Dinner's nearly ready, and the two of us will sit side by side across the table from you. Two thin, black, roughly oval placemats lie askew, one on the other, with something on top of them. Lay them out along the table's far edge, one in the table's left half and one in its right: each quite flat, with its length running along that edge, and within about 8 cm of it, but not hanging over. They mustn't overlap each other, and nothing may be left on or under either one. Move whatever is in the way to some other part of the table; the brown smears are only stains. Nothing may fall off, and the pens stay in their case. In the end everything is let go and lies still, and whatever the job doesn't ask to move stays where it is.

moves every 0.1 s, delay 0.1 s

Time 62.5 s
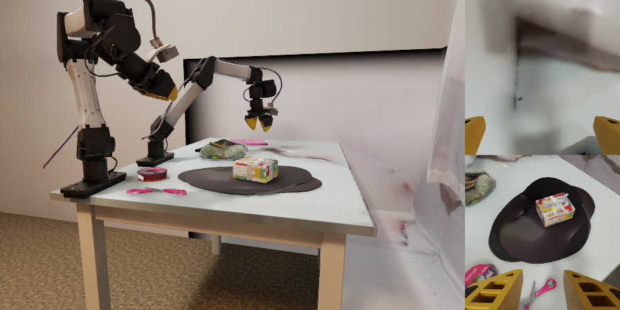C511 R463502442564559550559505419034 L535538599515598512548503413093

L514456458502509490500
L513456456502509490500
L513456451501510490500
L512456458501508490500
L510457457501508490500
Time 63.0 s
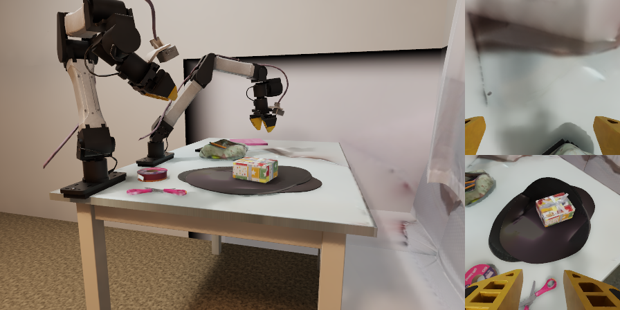C511 R463502442564559550559505419034 L538536584514599509537503407093

L509458455500508490500
L508457450500509490500
L508458457500508490500
L506459456500508490500
L505460454499508490500
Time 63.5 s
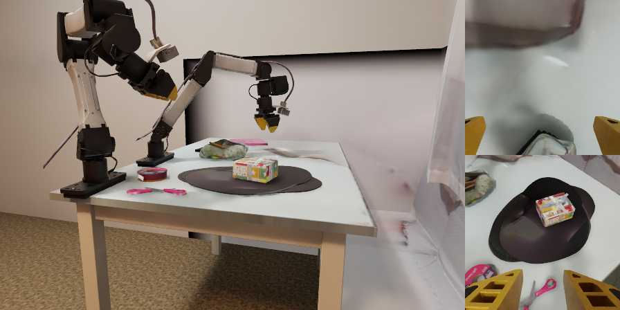C511 R463502442564559550559505419034 L540535569513599507526503404093

L504460449499509490500
L504459456499508489500
L502460456499508490500
L500461454498509490500
L499462449498510490500
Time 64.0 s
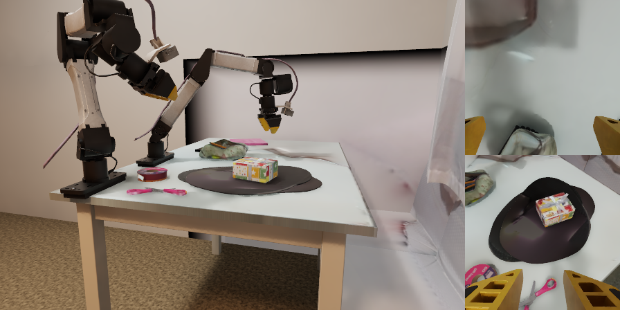C511 R463502442564559550559505419034 L540535555512599505515503401093

L500462456498508490500
L499462456498508490500
L497463454497508490500
L495463450497509490500
L497462456497508490500
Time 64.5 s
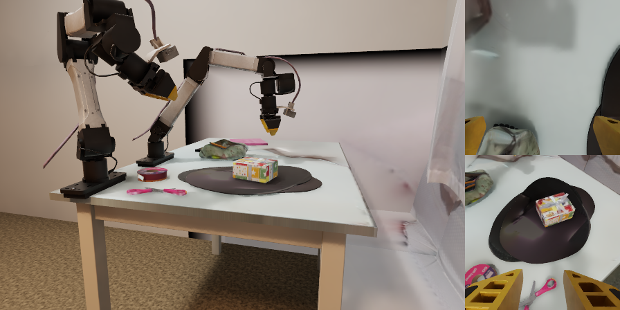C511 R463502442564559550559505419034 L538535541511599503503503400093

L496462456497508490500
L495463455496508490500
L494463450496509490500
L495463457496508490500
L493464456496508491500
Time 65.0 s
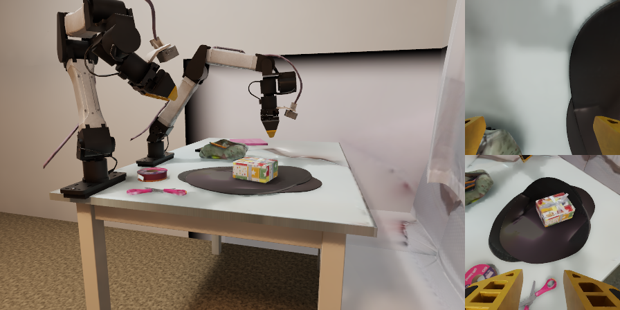C511 R463502442564559550559505419034 L536535525511599502491503400093

L491464455495509491500
L490465451495510491500
L493465457495508491500
L491466457495508491500
L490466455495508492500
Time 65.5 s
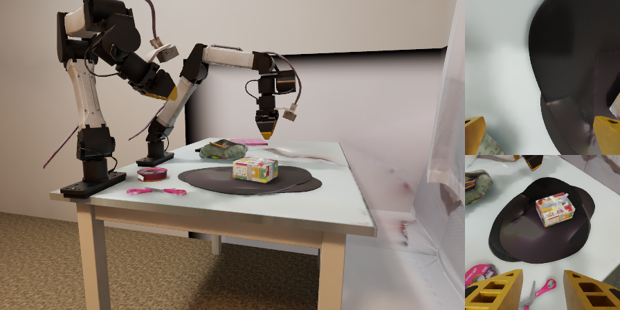C511 R463502442564559550559505419034 L532535512509600501478503402093

L488467451495509492500
L492467457495507491500
L491469458494507492500
L489471457495507492500
L487472452495508493500
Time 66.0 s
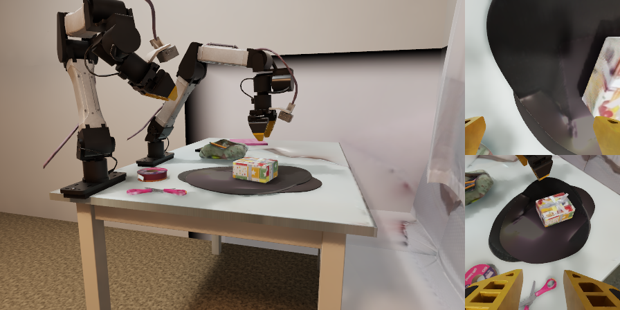C511 R463502442564559550559505419034 L526534499508600501468503405093

L489473458495507493500
L489475458495507494500
L487477457495507494500
L485478452495508494500
L487477458494507494500
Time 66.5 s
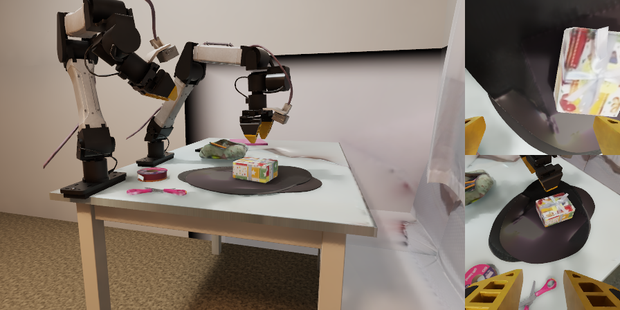C511 R463502442564559550559505419034 L520534486507600501458504409093

L489482462495506496500
L491487467495505497500
L492490468496505498500
L491489470495505498500
L494487474495503497500
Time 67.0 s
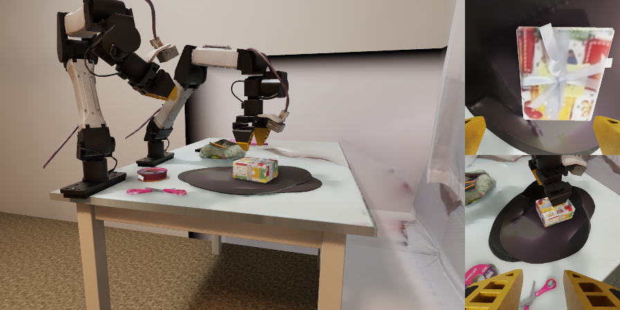C511 R463502442564559550559505419034 L516539476503600503450504414093

L497485480494502497500
L500485483494501497500
L499485484494500498500
L499484484494500498500
L500484484494500497500
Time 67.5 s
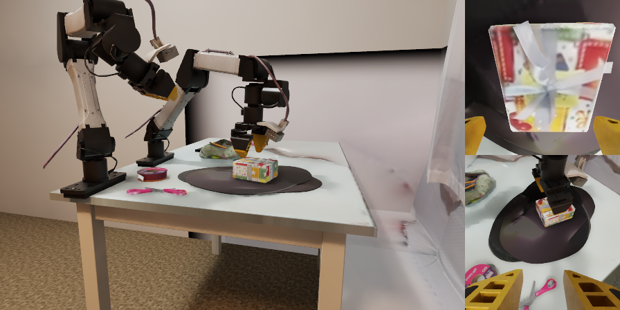C511 R463502442564559550559505419034 L514544475499600506448505415093

L500483483494500497500
L500482483494500497500
L500480483493500496500
L500478483492501495500
L500476483492501494500
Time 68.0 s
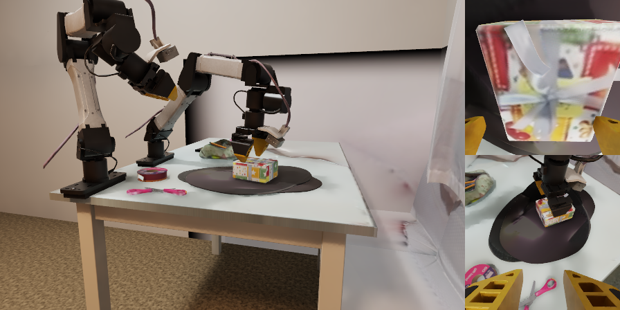C511 R463502442564559550559505419034 L514546475496600509448505415093

L499476484492501495500
L499476485493501495500
L499476485493501495500
L499476485493500495500
L500478488493500495500
L502480492494500496500
L503484497496499497500
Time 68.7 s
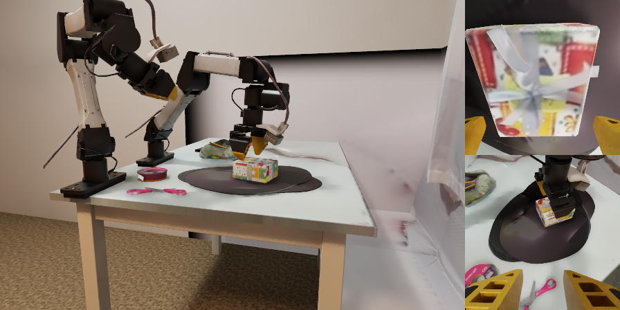C511 R463502442564559550559505419034 L513543471498600505448503415093

L502493499
hold
L500502502
L500502502
L500502502
L500502501
L500502501
L500502501
L500502501
L499502500
L499502500
L500503502
L501505504
L500506505
L500508505
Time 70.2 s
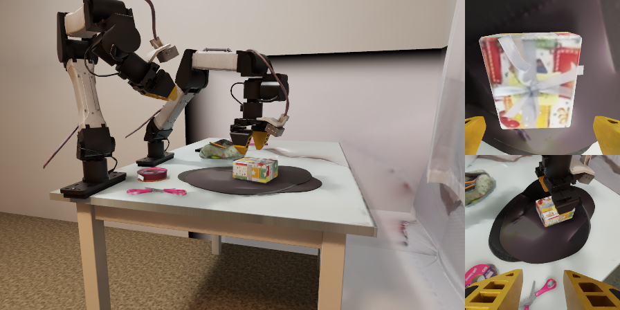C511 R463502442564559550559505419034 L514540470501600502448502414093

L500511505
L500514505
L499515505
L499513505
L500512505
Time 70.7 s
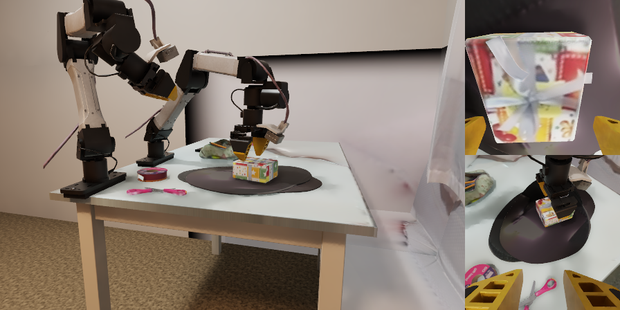C511 R463502442564559550559505419034 L514545470500600502448502415093

L500511505
L500514505
L499518505
L498522506
L498521506
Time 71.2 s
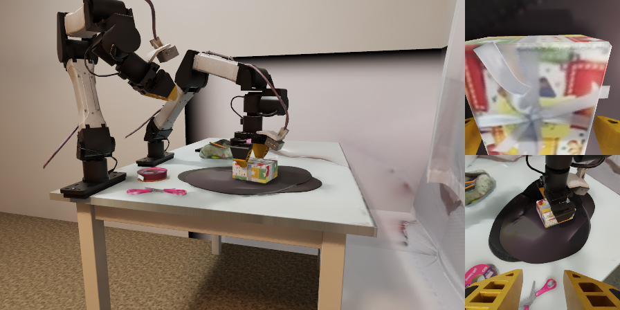C511 R463502442564559550559505419034 L514550470501600501448502414093

L498515506
L498509506
L499506505502500501494
L500505505501500500494
L500505505501500500488
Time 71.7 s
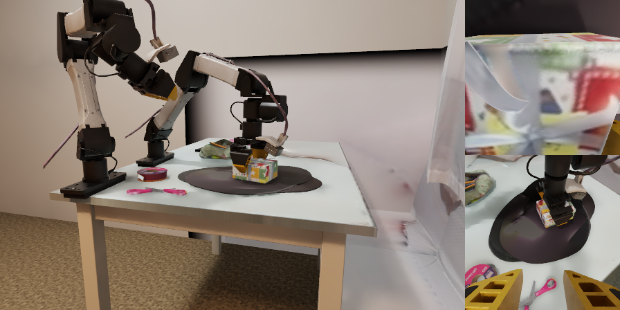C511 R463502442564559550559505419034 L514554471501600502448502415089

L500505505501500500488
L499504505502500501488
L499504504502500501488
L499504504501500501494
L499504503501500501494
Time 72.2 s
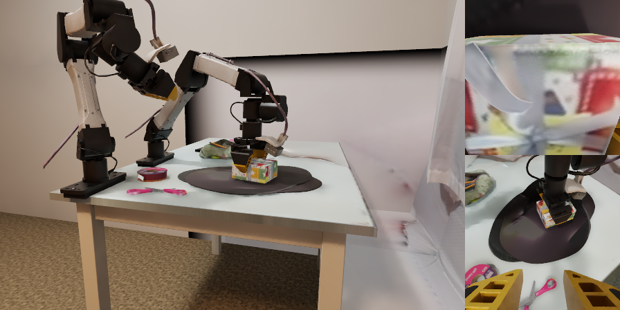C511 R463502442564559550559505419034 L514554471501600501448502414081

L499493503501500501494
L499483502501500501504
L501468501
L507456495498500497500
L511464491496501495500
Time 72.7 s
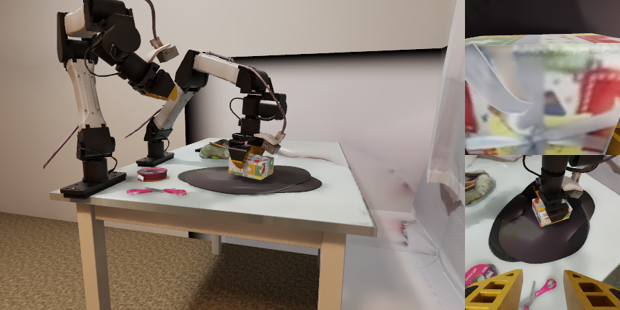C511 R463502442564559550559505419034 L512549473497600505449502414081

L509479491497501495500
L505491495498501497500
L505492495
L504493495
L504492496
L504493496
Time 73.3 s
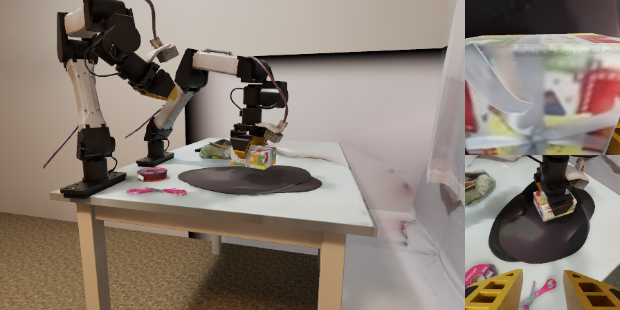C511 R463502442564559550559505419034 L513544472499600503449502414081

L503495496
L501498498
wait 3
L507498512500496500500
L515497525500493499500
L522495536500490499500
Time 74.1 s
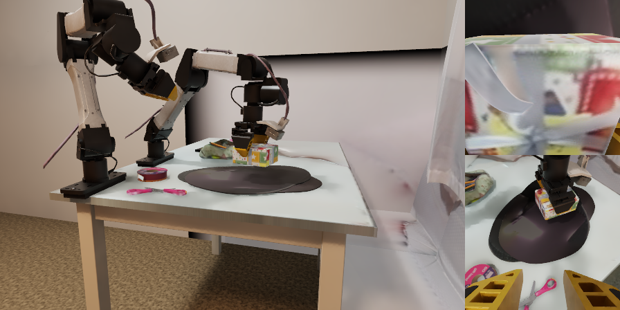C511 R463502442564559550559505419034 L515543472501600501449502414081

L516495532500492499500
L514494531500492499500
L514493532499492498500
L517492535499491498500
L513492530499492498500
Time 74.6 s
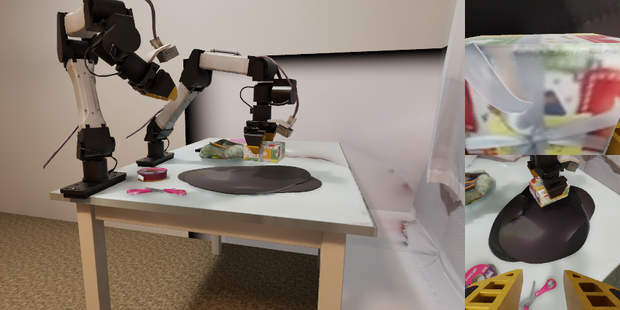C511 R463502442564559550559505419034 L523542485501600502460502408081

L514492530499492498500
L514491531498492497500
L517490536498491497500
L514491529498492497500
L513491529498492497500
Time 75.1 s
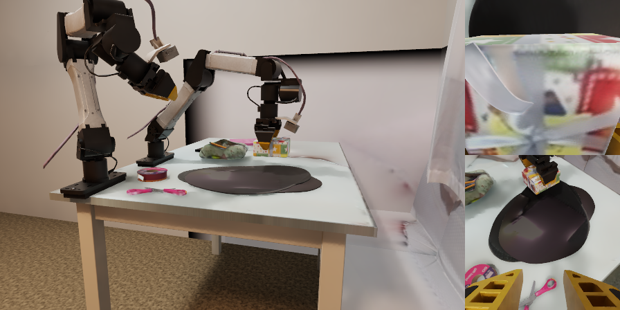C511 R463502442564559550559505419034 L531541498502600502472502404081

L513490530498492497500
L516489535498491496500
L513489529498492496500
L513489529498492496500
L513488531498492495500
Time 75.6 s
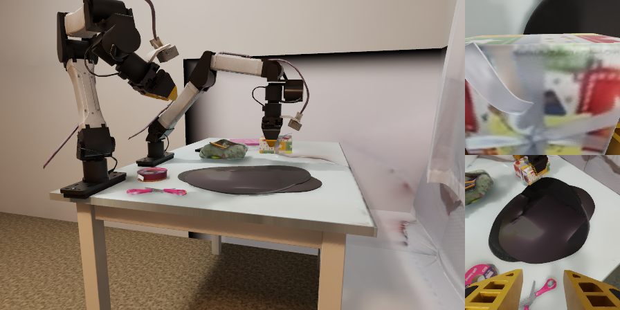C511 R463502442564559550559505419034 L536541511502600502484502401081

L515487536498490495500
L513488529498492495500
L512488530499492495500
L509491532499492496500
L511490538499491496500
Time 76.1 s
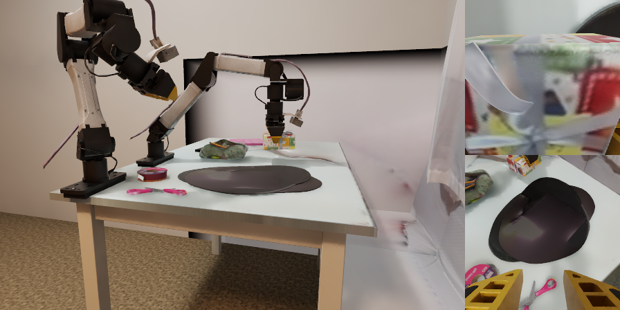C511 R463502442564559550559505419034 L540540524504600502495502400081

L509491531499492497500
L508492532499492497500
L505497533499492498500
L504499539499491499500
L503500531499493499500
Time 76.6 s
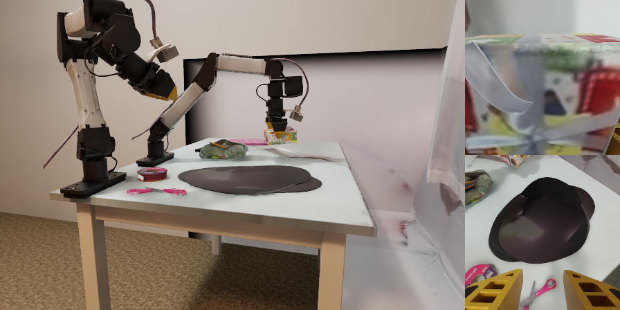C511 R463502442564559550559505419034 L543537538508600502507502400081

L501500532499492499500
L499502533499492500500
L499502539499490500500
L500502531499492500500
L497503531499492500500
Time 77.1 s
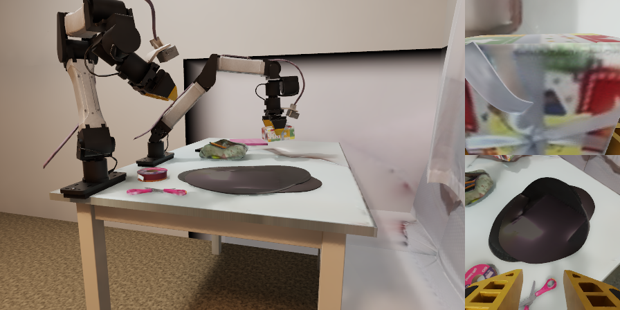C511 R463502442564559550559505419034 L544536553509600504520502402081

L493506532499492501500
L491507538499490502500
L491508531499492502500
L488508530499492502500
L485508530498492503500
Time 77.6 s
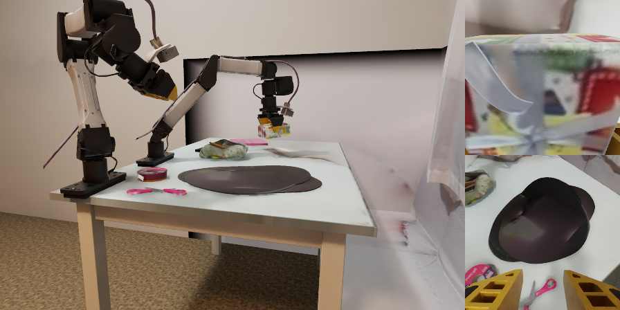C511 R463502442564559550559505419034 L542535567509599505531502405081

L481508535498490503500
L485506528498492503500
L482506527498492503500
L480505527498492502500
L476505532498491502500
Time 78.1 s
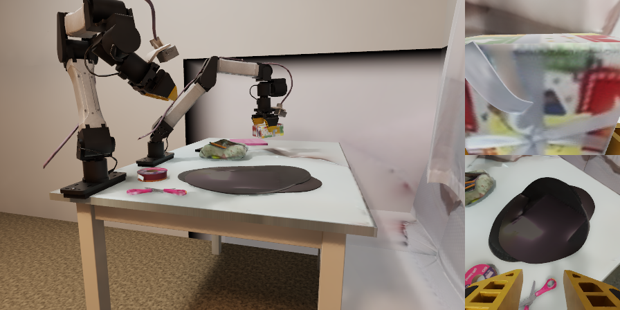C511 R463502442564559550559505419034 L537537580507600505542502409081

L480503526498492502500
L480499526499492500500
L478498525499492500500
L473499528499490500500
L479497523500492499500
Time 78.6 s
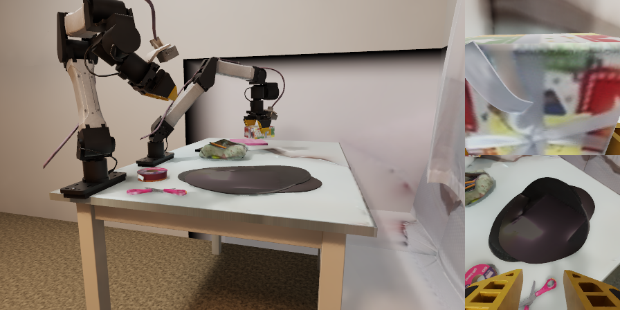C511 R463502442564559550559505419034 L529539592502600504552502415081

L475498520499492500500
L471500518499492500500
L464501520498490501500
L472500516499492500500
L472504514499492500500
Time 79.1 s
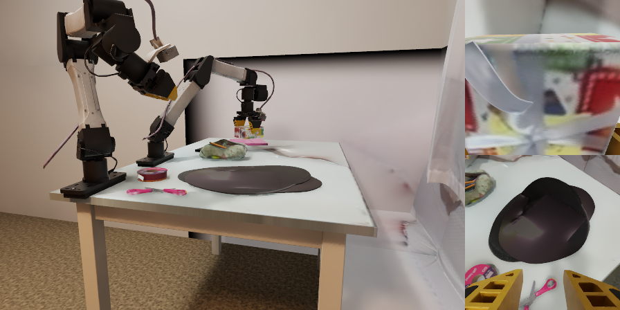C511 R463502442564559550559505419034 L518540602499600503563503422081

L471509512499492500500
L466512511498490501500
L473508509498492501500
L482511504499495500500
L491514500
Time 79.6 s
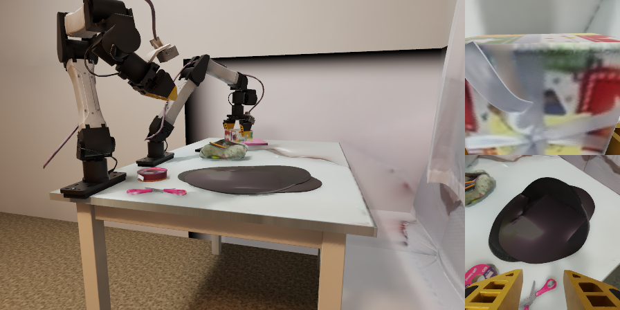C511 R463502442564559550559505419034 L508545608497600501570503429081

L492517498
L491515499
L492512500
L493507499
L494506498
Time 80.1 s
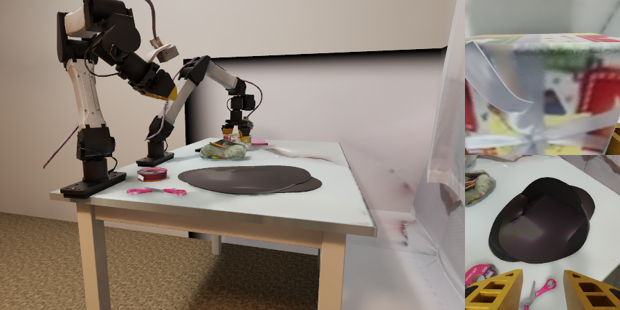C511 R463502442564559550559505419034 L506551609497600501571503430081

L495508498
L495509498
L495510498
L495511497
L494509497
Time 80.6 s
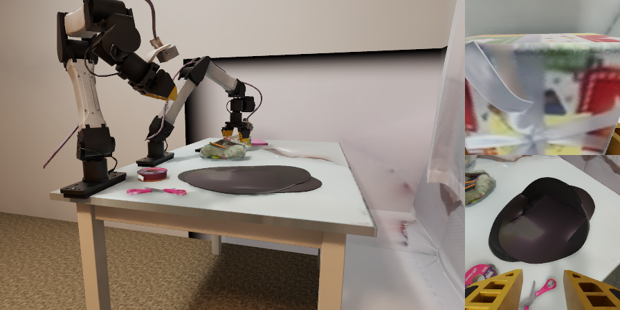C511 R463502442564559550559505419034 L507553609498600502571503430081

L494507497
L494506497
L495505498499499500514
L494505497499499500513
L495505498499499500508
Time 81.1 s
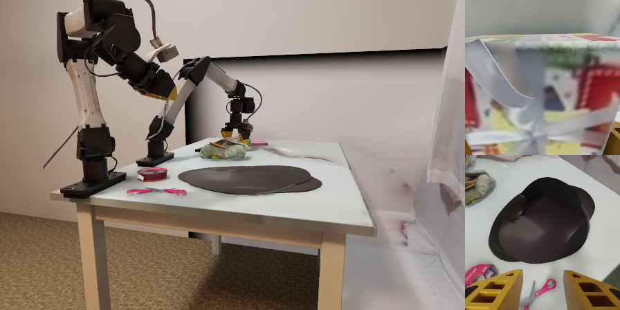C511 R463502442564559550559505419034 L506555609498600502571503430089

L495502498
hold
hold
L500498500
hold
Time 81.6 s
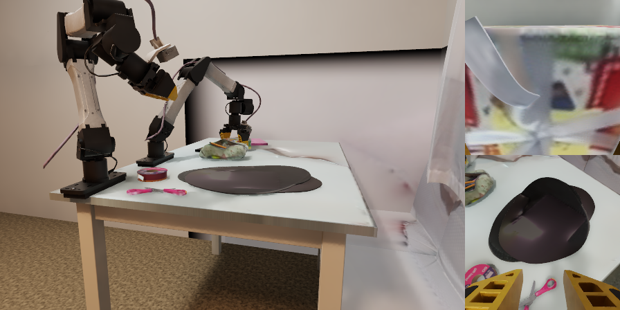C511 R463502442564559550559505419034 L505556608497600501571503430093

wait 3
L501489500
L501478500
L502459501
L507444504
L514441495504503494500
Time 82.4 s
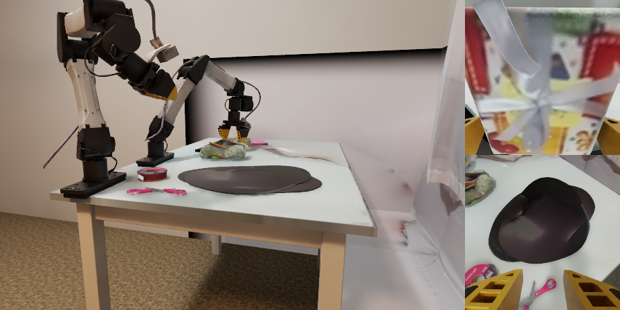C511 R463502442564559550559505419034 L503549607495600499571503430093

L520447484505506492500
L523466470504509492500
L527481460503511491500
L525493454501512492500
L516501465499508496500
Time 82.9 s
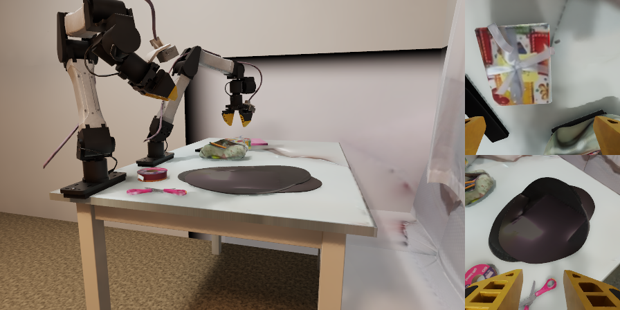C511 R463502442564559550559505419034 L509532600506600506565501424093

L516502466499507496460
L518502463500508495460
L521500456501509493460
L516499464500507495478
L515500465499506495489
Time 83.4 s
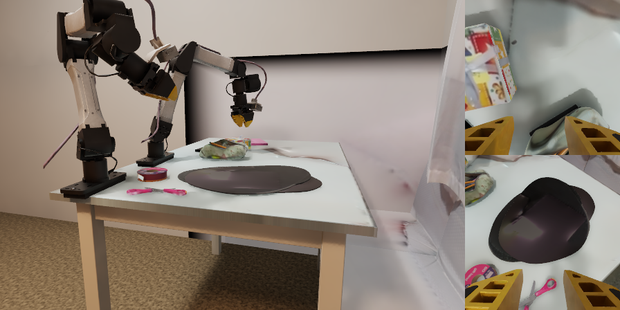C511 R463502442564559550559505419034 L516532586516598508554498416038

L517502463500507495500
L519502457500508494500
L514501464500507496500
L512502464500506496500
L513504462501507495500
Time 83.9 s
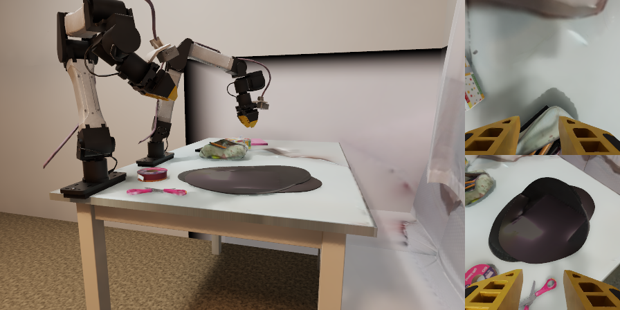C511 R463502442564559550559505419034 L522531573525596508544496410032

L514505455501509494500
L510504465501507497500
L507505466501506497500
L509507463502507495500
L508509456502509494500
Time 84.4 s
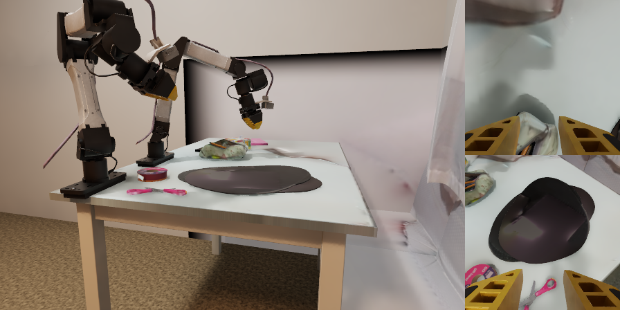C511 R463502442564559550559505419034 L527532559535593506532494406032

L505508466502507496500
L502509468502506496500
L503511465503507495500
L502513457504509494500
L500511467503507497500
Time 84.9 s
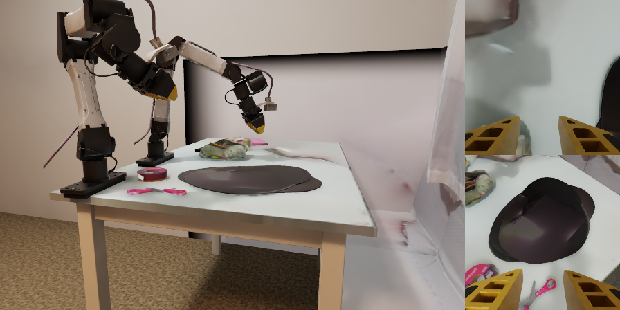C511 R463502442564559550559505419034 L530535544546589503518494402032

L498512469503506497500
L500513467504507495500
L499515461504509494500
L497514469503507497500
L497512475503505498500
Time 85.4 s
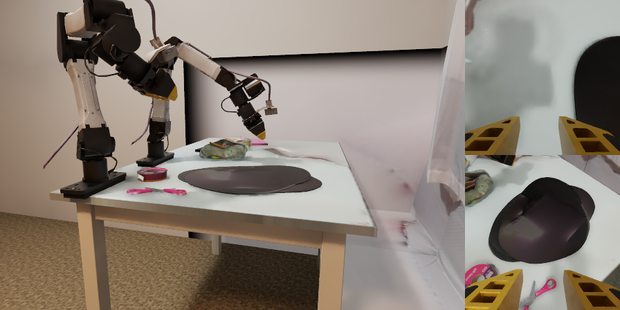C511 R463502442564559550559505419034 L530539530554584499505496400032

L499510478503504497500
L499509477503504497500
L497510480503504498500
L498509485503503499500
L498508487502502499500
